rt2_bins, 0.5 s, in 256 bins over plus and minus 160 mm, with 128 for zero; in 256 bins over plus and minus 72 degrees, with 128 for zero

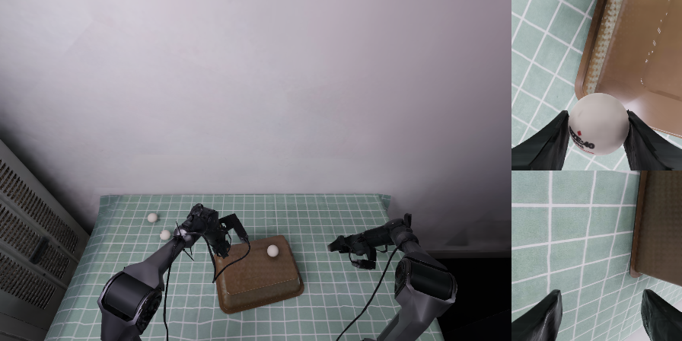R 331 -290 100, 15 62 -77, -16 79 60, 56. L 334 123 138, 15 -12 -98, -88 -48 -7, 39. Camera -79 31 950, 68 -3 -73, -2 -100 2

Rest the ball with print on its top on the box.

0 128 128 128 128 128 128 112 90 37 116 120 129 140 165
